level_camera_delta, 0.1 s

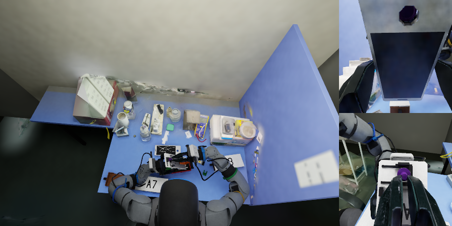R 33 773 203, -99 9 -13, -14 -1 99, 6. L 34 825 203, 85 -52 12, 13 0 -99, 64. Camera 1026, 1 87 50, 100 -2 0

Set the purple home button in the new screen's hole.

R499500499501501490495 L500500500500500500489
